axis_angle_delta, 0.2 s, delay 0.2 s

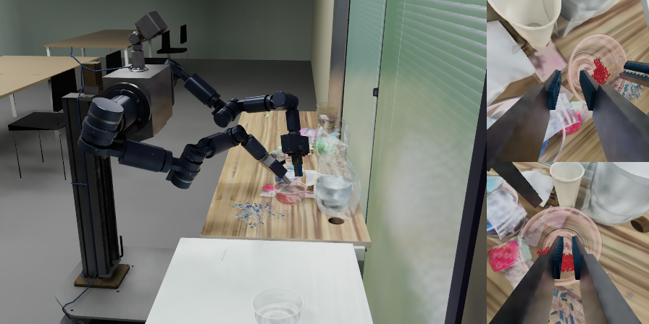R 551 86 97, 58 34 -74, 50 -87 0, 11. L 596 178 96, 14 -43 -89, -51 -80 31, 24. Camera 573 -1774 854, -10 93 -34, 99 11 0

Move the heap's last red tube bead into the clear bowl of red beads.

right position: 0.1 -0.5 0.9; rotation: -0.34 -0.27 -0.90 0.4; gripper: 1.1
left position: -0.3 0.7 1.1; rotation: -0.55 0.59 0.59 0.6; gripper: 2.4
